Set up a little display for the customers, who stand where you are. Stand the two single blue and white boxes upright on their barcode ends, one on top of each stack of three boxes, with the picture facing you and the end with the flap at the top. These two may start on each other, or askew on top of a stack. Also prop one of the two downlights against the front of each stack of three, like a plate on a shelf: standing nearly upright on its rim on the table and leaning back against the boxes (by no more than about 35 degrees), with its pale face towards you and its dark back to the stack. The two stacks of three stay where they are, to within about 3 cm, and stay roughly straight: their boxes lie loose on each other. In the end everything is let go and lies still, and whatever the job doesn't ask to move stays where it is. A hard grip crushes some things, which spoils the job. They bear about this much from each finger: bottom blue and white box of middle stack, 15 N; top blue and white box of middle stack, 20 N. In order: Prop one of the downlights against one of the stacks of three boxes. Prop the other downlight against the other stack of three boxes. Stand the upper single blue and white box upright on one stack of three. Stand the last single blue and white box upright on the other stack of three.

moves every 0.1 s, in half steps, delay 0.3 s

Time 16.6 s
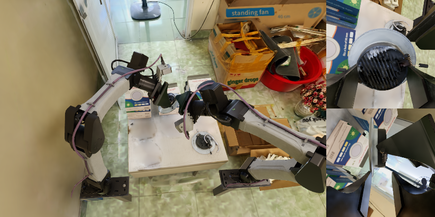C560 R515665356425556537448417521034 L504673360586551500526457414074

R510540499493508493500 L504494496
R510540497493508493500 L504494496
R510540497493508493500 L504494496
R508540497493506493500 L504494496
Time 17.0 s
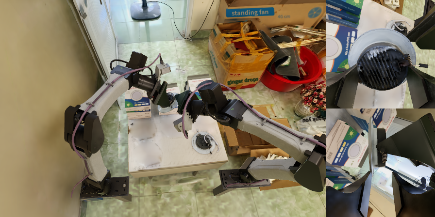C560 R514664356425555537449417521034 L504673360586551501527457414074

R510540497493506493500 L504494496
R510540497493506493500 L504494496
R510540497493506493500 L504494496
R510540497493506493500 L504496496
R510542497493506493500 L504496496
R510540497491506493500 L505496494
R511538495491506491500 L507494495
R511538495491506491500 L507494495
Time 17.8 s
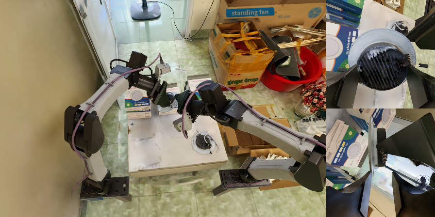C560 R514665357425554538450416521034 L503673361585552501527458414074

R511538495491506491500 L507494495
R511538495491506491500 L507494495
R511538495491506493500 L507494495
R511538495491506493500 L507494495
R511538495491506493500 L507494495
R511538495491504491500 L505494494
R511538493491504491500 L505496494
R511538493491504491500 L505496494
R511538495491506491500 L505496494
R511538495491506491500 L505496494
R508540497491506491500 L505496494
R506540499491504491500 L505496494
R506540499491504491500 L505496494
R506540499491504491500 L505496494
R506540499491504491500 L505496494
R506540499491504491500 L505496494
R506540499491506491500 L504496496
R506540501491506491500 L504496496
R506540499491504491500 L504496496
R506540499491504491500 L504496496
R506538499491504491500 L504496496
R508538501491506491500 L504496496
R508540499491506491500 L504496496
R508540499491504491500 L504496496
R506538499491504491500 L504496496
R506540499491504491500 L504496496
R508538499491506491500 L504496496
R508538499491506491500 L504496496
R508538499491504491500 L504496496
R506540499491504491500 L504496496
R506540499491504491500 L504496496
R508538499491504491500 L504496496
R508538499491504491500 L504496496
R508540499491504491500 L504496496
R515534493491504491512 L504496496
R519530492491504491512 L504496496
R523530488491504491508 L504496496
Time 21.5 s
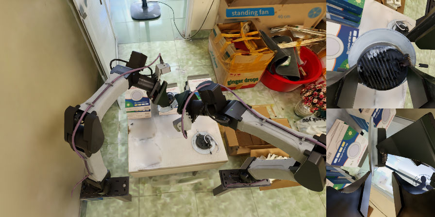C560 R514665357425554538450416521034 L503673361585552502528458414074

R525532487489504489500 L502494496
R524534486489504489500 L500496498
R522536486489504489500
R517538490489504489500
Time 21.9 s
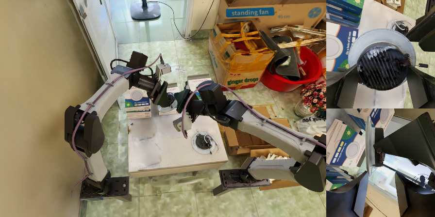C560 R514664357425553539451415520045 L504673360585552501527458413074

R513542493489504489500
R511546495489504489500
R508548499489504489500
R508548499491504489500
R508546499491506489500
R508548499489504489500
R508548497489504491500
R508546497489504491500
R508548497489504489500
R508548497489506489500
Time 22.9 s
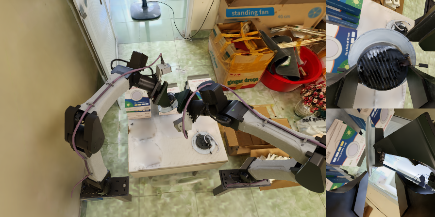C560 R514663356425553539451415520045 L504672360585552501526458413074

R510548497489506489500
R529534487489504489500
R547520477489504489500
R547520477489504489500
R538526478489504489500 L498504504
R528524485491502491500 L488516517505490513490
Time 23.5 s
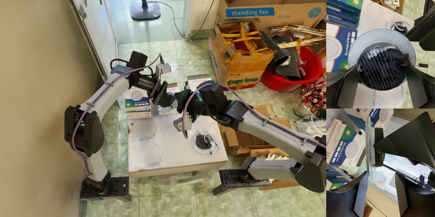C560 R514663356425553539451415520045 L504672360586551500525457413074

R521524488493502493500 L484520520505488515490
R521520488495502493500 L484522522507488515490
R519518490494502495500 L484522522507488515490
R519516490494502495500 L484522522507488515490
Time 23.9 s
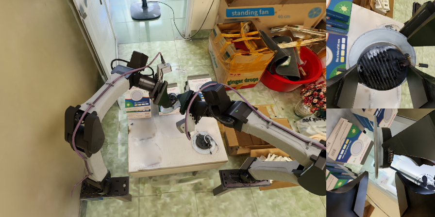C560 R517663355426555538449417522045 L506669357589545495518453414074

R519516490494502495500 L483522524506488517490
R519516490494502495500 L481524524508488517490
R519516490494502495500 L481524524508488517490
R519516490494502495500 L482526522506488517490
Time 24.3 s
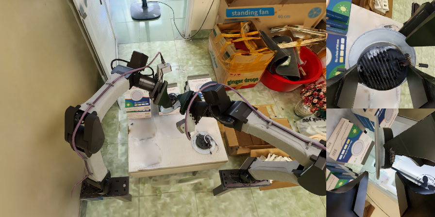C560 R517664354426556538449417522045 L506669357589545494518452414074

R517514492496502496500 L482528522506488517490
R511508493 L482528522506488517490
R504506496 L482528522506488517490
R502504498 L482528522506488517490
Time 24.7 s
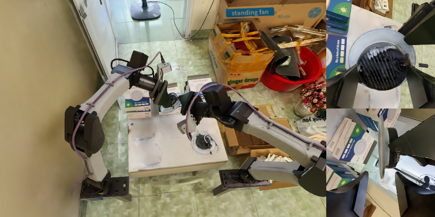C560 R519665354427557538448418524045 L506669357589544494518453414074

L482528522506488517490
L482526522506488517490
L482526522506488517490
L484524518507490515490
L486522517505490513490
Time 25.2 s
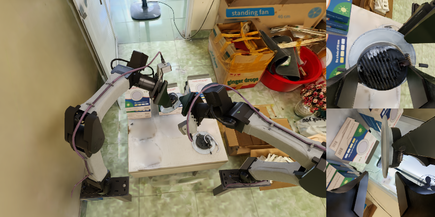C560 R519666353428558537447419524045 L506669358589545495518453414074

L486520517505490513490
L486520517505490513490
L486520517505492513490
L486520517505492513490
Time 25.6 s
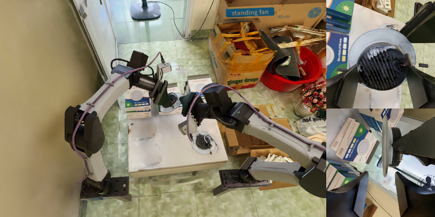C560 R520666353428558537447419525045 L506669358589546496520454414074

L486520517505492513490
L486520517505492513490
L486520517505492513490
R495504506 L486520517505492513490
R489508509 L486520517505492513490
R483512510 L486520517505492513490
R479514512 L489518513503492510490
R478516516 L491514509503494508490
R474514515 L493510505501496506490
R474510515 L496508504
R472508515 L496508502
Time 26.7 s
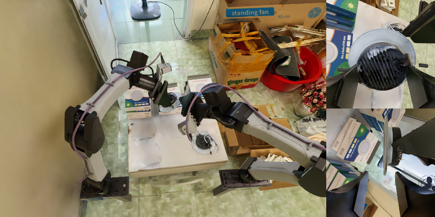C560 R519667354428559537446419525045 L505671359587549498523456413074

R476506514 L496506502
R481504512 L496506502
R485500511 L496506500
R485502511 L498506500
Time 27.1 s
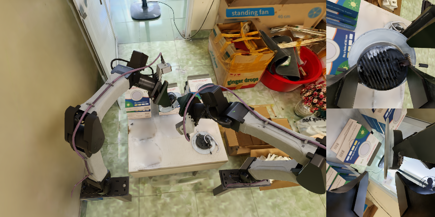C560 R518669354429560537446420525045 L505671360586550499525457413074

R485502509 L498506500
R485502509 L496506500
R485502509 L496506502
R485502509 L496506500
R485502509 L498506500
R485502509 L498506500
R485502509 L496506500
R487502507 L496506502
R491498505 L496506502
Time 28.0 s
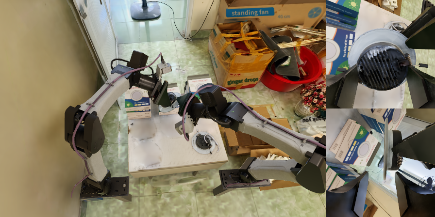C560 R517669355429559537446419525045 L505671360586550500525457413074

R496496504 L498506500
R498498502 L498506500
L498506500
L496506502
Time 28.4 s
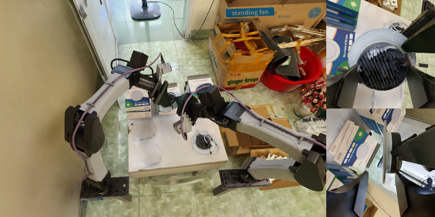C560 R516670356428559537447419525045 L505671360586550500525457413074

L496506502
L496506500
L498506500
L498504500
L498504500
L498504500
L498504500
L498504500
R500500500500500500460 L498504500
R500500500500500500460 L498504498
R500500500500500500471 L498504498
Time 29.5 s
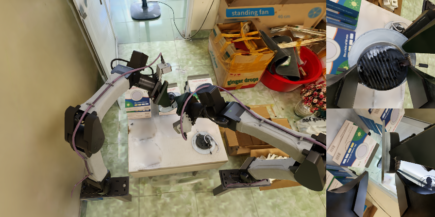C560 R515669356428558538447419525045 L505671360586551500525457413074

L498504498
L498504498
hold
L500504498
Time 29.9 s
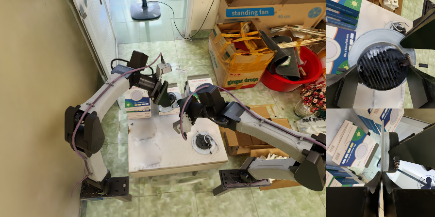C560 R515669356428558538448419525003 L505672360586551500526457413074

L500504498
L498504498
hold
hold
L500504498
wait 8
L500500500500500500514
L500500500500500500514
L500500500500500498512
R500496502
R498496502
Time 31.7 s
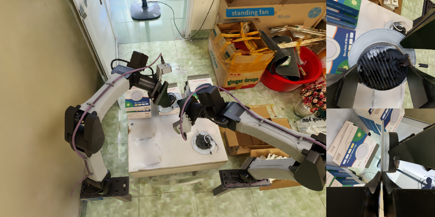C560 R515670356428558537447419525003 L504672360586551500526457414080

R498494502 L502492502
R498494502 L485468509
R500494502 L468448515
R500494502 L454434517508502501500
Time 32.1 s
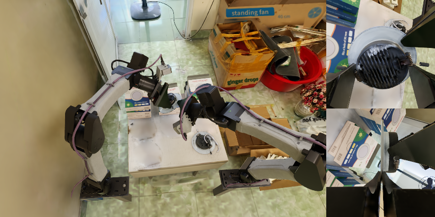C560 R515670355428559537447419525003 L504673359586552499526456414086

R498496502 L448432519512504503500
R522500498490508497498 L449462505519510512500
R547504497477516494498 L448490497524512521500
R565504493467524493498 L446508497529512527500
R575492494465528492498 L441502502537510530500
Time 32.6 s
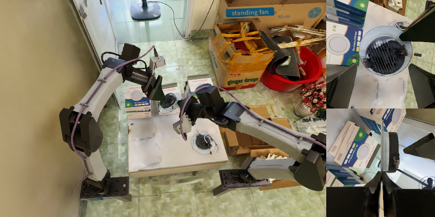C560 R515670355428559537447419526003 L498663363585552504527463411086

R573478491464528494498 L437492506543510529500
R574476487464528496498 L433488505547510529500
R574482483462526496498 L433494503547510531500
R573490477460524496498 L433502505545510533500
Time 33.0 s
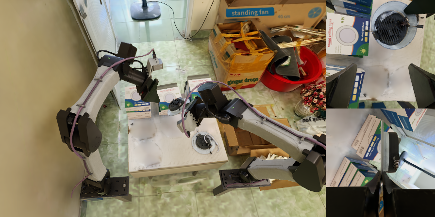C560 R525676355438571534445430545003 L491665363580560507525478406086

R569492473458524496498 L435504509545510533500
R567496471456524496498 L434502515547508533500
R563500470452522495498 L435498522549508533500
R563504470452522495498 L437492528553510532500
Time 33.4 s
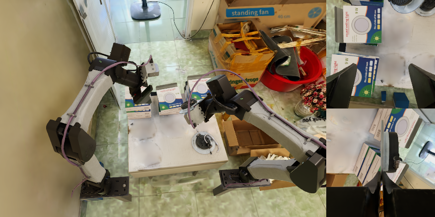C560 R539676355448580531451442565003 L483664363572567516520502402086

R555508475452522495498 L438488532555510530500
R548510479452522495498 L438488532555510530500
R535516491452524495498 L438484534555510530500
R526518501452524497498 L440482536557508530500
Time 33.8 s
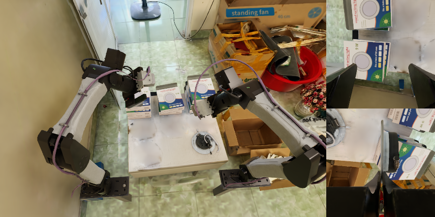C560 R551677354457588522460460582003 L474665362563573526513523404086

R511524511452526497498 L440480538557508530500
R502526520452526497498 L442480538557508532500
R496528524452528497498 L442476540557508530500
R496526520454526497498 L446474539553508530500
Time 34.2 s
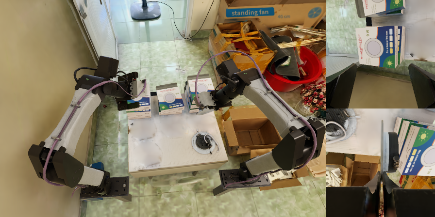C560 R557682357465593509470480593003 L466666363555574538503544410086

R497514506462522498498 L456472536546506523500
R499500486472514501498 L460470536546506523500
R499488474479510504498 L460472534544506523500
R499482470485506505498 L461472532542504520500
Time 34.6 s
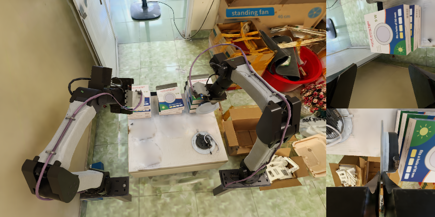C560 R557689365470595495482499598003 L458667364549571551492561421086

R498484476487504505498 L469468531535502516500
R496484478487504507498 L475468530531502513500
R496482478487502507498 L475470528529502513500
R496482478489502507498 L472474523529500513500
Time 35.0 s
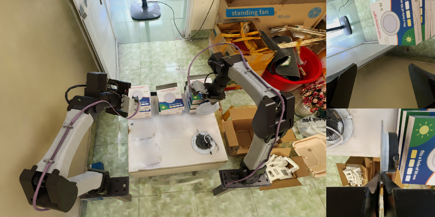C560 R558691366471595492486504599003 L453667365545567559484571431086

R496484478489502507498 L472474521529500513500
R496484478489502507498 L472472523531500513500
R496484478489502507498 L475470524527500513500
R498484478489502507498 L482470522523500510500
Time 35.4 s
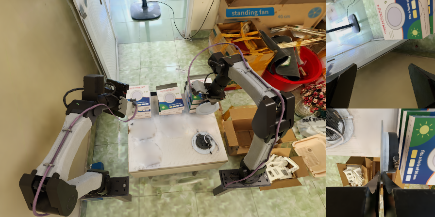C560 R558690366471595492486504599003 L450667366544564563479575438086

R496484478489502507498 L488470521518498506500
R496484478489502505498 L488474519516496506500
R496484478489502505498 L488476517514496503500
R496484478489502507498 L488478517514496503500
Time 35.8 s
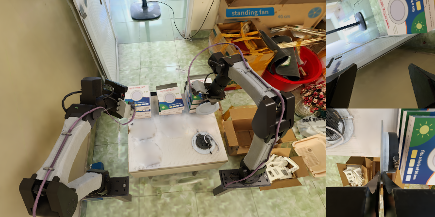C560 R558690366471595492486504599003 L448667367542562566474578444086

R496484478489502507498 L488478515512496503500
R496484478489502507498 L488478515512496503500
R496484478489502507498 L488476515512496503500
R496484478489502505498 L488476515512496503500
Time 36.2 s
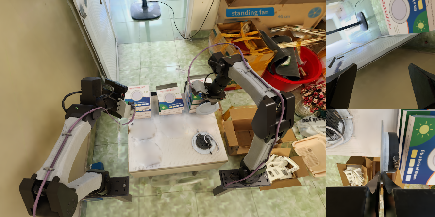C560 R558690366471595492486504599003 L448666367542561567474579444086

R498484482489502505498 L488476515512496503500
R497488486494502503498 L488476515512496503500
R499492488494502503498 L488476515512496503500
R499494488494500501498 L491478513510496503500
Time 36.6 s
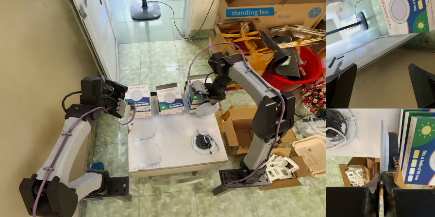C560 R557690365469595490486506599003 L448666367542561567474579445086

R499494488494500501498 L495482512508496501500
R501494488 L497486508506498501500
R501494490 L497486506
R499494490 L500488504
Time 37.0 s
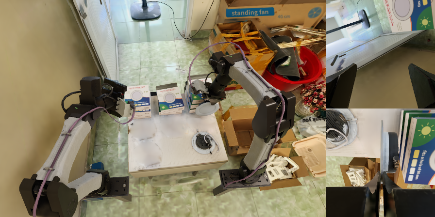C560 R557689364469594489487507599003 L447665368541560569473580446086

R499494490 L500490504
R499494492 L500490504
R499494492 L500490504
R499494492 L500490504
R499494492 L500490504
R499496490 L500490504
R501496492 L500492502
R501498492 L500492502
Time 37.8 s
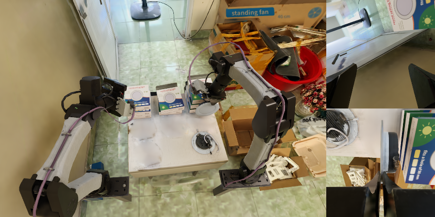C560 R557689364469594489487507599003 L447665369541559570473581447086

R501498492 L500492502
R501498494 L500492502
R501498494 L500492502
R500516502492502501498 L500492502
R497530510488502501498 L500492502
R497534510488502499498 L500492502
R497536512488500499498 L500492502
R497528510490500501498 L500492502
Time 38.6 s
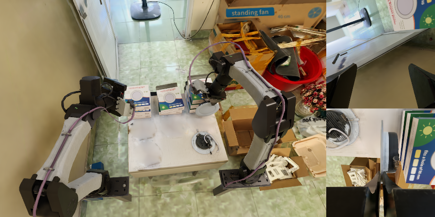C560 R557689364468594488487508599003 L447665369540559570473581447086

R497524514492500501498 L500494500
R497522512492500501498
R497522508494500501498
R497520506494500501498
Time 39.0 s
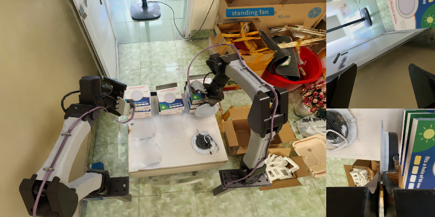C560 R557695366469594483488514598003 L447664369540558571474581448086

R497520506494500501498
R497524508494500501498
R497518508
R497512506
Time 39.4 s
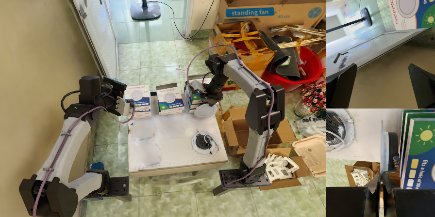C560 R557697367469593481489517598003 L447664369540558571474581448086

R495506506
R495506506
R495506506
R495506506
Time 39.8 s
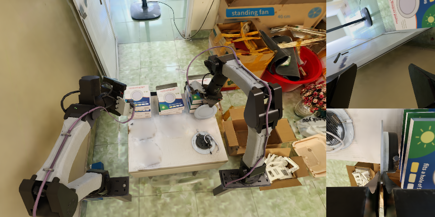C560 R557699367470593479489519598003 L447664369540558571474581448086

R495506506
R495506506
R495506506
R495506506
R495506506
R498506504
R498504504
R498504504
R498504504
R498506502
R498506502
R498506502
R500504502
R500504502
R500504502
R500504502
R498504502
R498504502
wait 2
R500502500500500500521
R500500500500500500521
R500500500500500500517
hold
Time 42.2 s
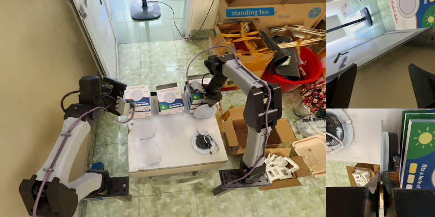C560 R557699368469593479489519598004 L447664369540558571474581448086

R502474504
R499448510500498500500
R501434492507500513500
R506434460510502525500
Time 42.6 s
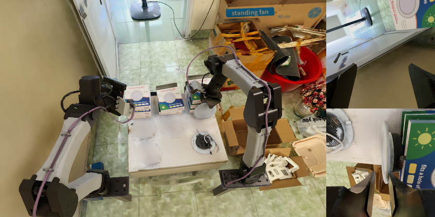C560 R556699368468593479489519598022 L447664369540558571474581448086

R508448420512502525500
R501442408523502526500
R489450427528500521500
R486486438522500516500
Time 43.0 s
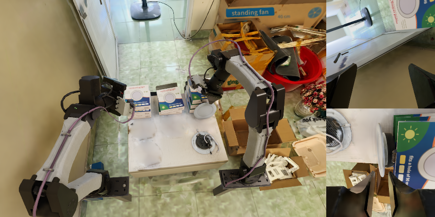C560 R556693370463591483489514598022 L447664369540558571474581448086

R484526444515502510500
R485556434508502505500
R484540456508502503500
R486532462512504503500
